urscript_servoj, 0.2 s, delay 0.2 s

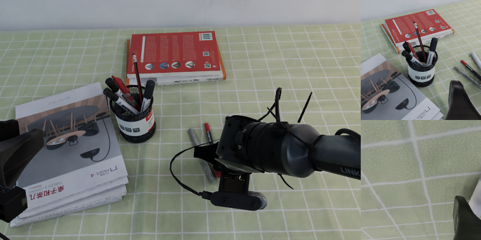R joints 48 110 -70 -32 41 -104, 333 -50 30, 43 -7 -90, 15 99 -1, 21. L joints -24 34 -46 0 42 -2, 200 209 307, 83 -35 -42, -39 -92 0, 26. Camera 21 32 558, 62 3 -78, 2 -100 -3
servoj([0.8311, 1.9216, -1.2147, -0.5657, 0.7232, -1.8176]) # right
rq_move(201) # right
servoj([-0.4140, 0.5896, -0.8102, -0.0083, 0.7413, -0.0326]) # left
rq_move(188) # left

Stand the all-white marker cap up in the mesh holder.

servoj([0.8295, 1.9449, -1.1966, -0.5919, 0.6684, -1.7836]) # right
rq_move(202) # right
rq_move(186) # left
